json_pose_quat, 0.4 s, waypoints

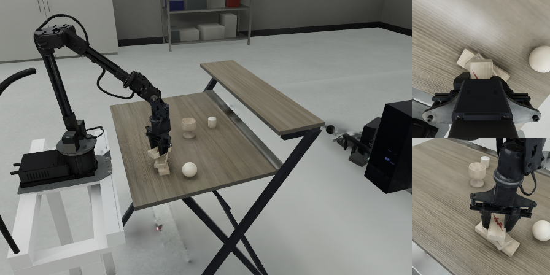R 217 -55 60, 0 1 -100, 49 -87 -1, 29. Camera 97 -849 554, 27 82 -50, 95 -31 0
{"arm": {"position": [0.217, -0.055, 0.060], "rotation": [0.005, -0.967, -0.254, -0.001], "gripper": 0.029}}

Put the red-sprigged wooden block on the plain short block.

{"arm": {"position": [0.218, -0.057, 0.054], "rotation": [0.004, -0.969, -0.248, -0.009], "gripper": 0.018}}
